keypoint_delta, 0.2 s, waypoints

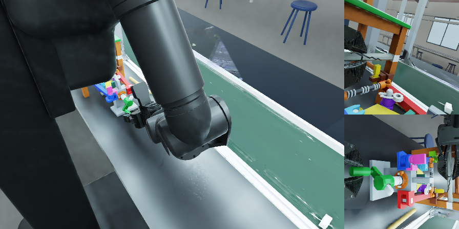R -173 674 770, -52 51 69, 80 0 60, 17. L -322 572 998, 40 17 90, 20 94 -27, 16. Camera 717, 0 66 75, 100 0 0

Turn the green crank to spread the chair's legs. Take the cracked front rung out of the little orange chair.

R491492498511497510484497490 L499500500499485504505515496
